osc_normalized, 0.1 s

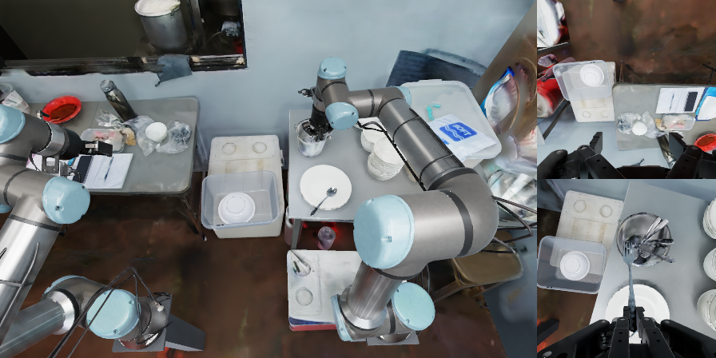R 566 -209 256, 9 -1 -100, 20 -98 3, 13. L 382 461 424, 48 2 -88, 1 100 3, 88. Camera -133 -27 1054, 55 0 -84, -2 -100 -2

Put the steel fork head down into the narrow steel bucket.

[0.102, -0.033, 0.025, -0.061, 0.095, 0.209, 1.00, 0.000, 0.000, 0.000, 0.000, 0.000, 0.000, -1.00]
